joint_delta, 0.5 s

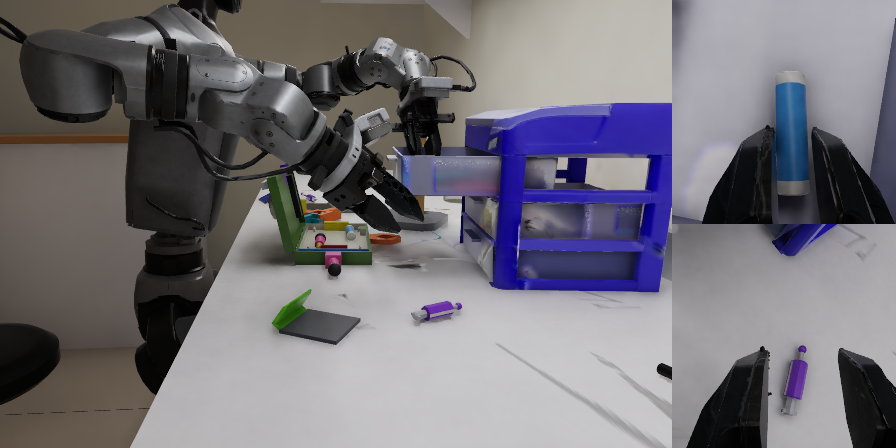R joints 36 -61 -28 -35 29 26 20, 232 -286 99, 77 12 -63, 49 -75 45, 31. L joints -93 22 -57 26 -27 54 -61, 327 -76 141, -1 -59 -80, -100 -2 2, 16. Camera 85 -795 208, 14 97 -21, 99 -14 0

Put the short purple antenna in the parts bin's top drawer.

R395423550665639584569501 L502498498494505503508510
